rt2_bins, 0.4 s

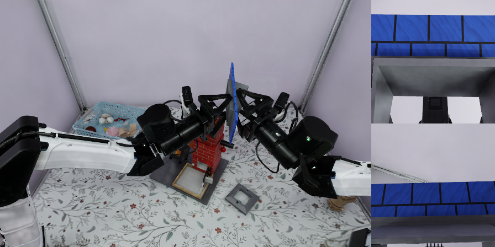R 284 -113 357, 79 55 27, 36 -6 -93, 80. L 273 -76 350, 49 -84 24, -36 5 93, 80. Camera -184 17 678, 77 1 -64, 1 -100 -1

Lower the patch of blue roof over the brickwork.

0 127 128 128 129 128 128 0 129 128 128 128 128 128 64
